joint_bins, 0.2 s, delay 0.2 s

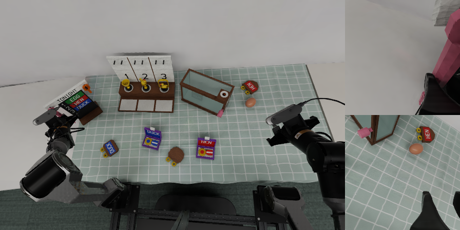R joints 1 45 -45 1 54 -31, 221 -298 249, 61 -1 -79, 40 -86 32, 34. L joints 48 90 -35 16 -22 -11, 305 576 135, 67 53 -51, 62 -78 0, 17. Camera 0 0 850, 39 10 -91, 2 -100 -9

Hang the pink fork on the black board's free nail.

128 128 128 128 128 128 88 128 129 129 127 127 129 0
